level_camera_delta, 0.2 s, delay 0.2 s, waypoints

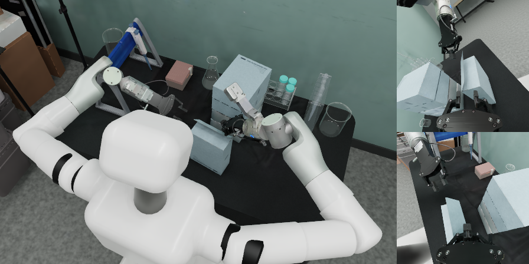R 87 1003 697, -51 65 56, 74 0 67, 0. L -59 1016 744, 86 40 -31, -49 51 -71, 30. Camera 1255, 0 83 55, 100 0 0

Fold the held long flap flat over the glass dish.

R483527480500501501500 L494520518475498522502
